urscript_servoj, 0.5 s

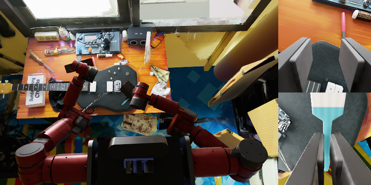R joints 154 -127 32 46 40 -87 -66, 375 56 98, 10 30 -95, -69 -67 -28, 6. L joints -126 -104 118 -83 14 102 -42, 581 326 147, 45 12 -89, 26 -97 0, 31. Camera 8 -6 1250, 33 0 -94, -4 -100 -1
servoj([2.6850, -2.2219, 0.5667, 0.7994, 0.7045, -1.5174, -1.1509]) # right
rq_move(235) # right
servoj([-2.2044, -1.8108, 2.0661, -1.4554, 0.2415, 1.7740, -0.7257]) # left
rq_move(155) # left

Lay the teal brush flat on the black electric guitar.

servoj([2.6885, -2.2579, 0.4792, 0.6413, 0.7616, -1.3689, -1.1902]) # right
rq_move(255) # right
servoj([-2.1983, -1.8072, 2.0651, -1.4701, 0.2426, 1.7802, -0.7223]) # left
rq_move(156) # left
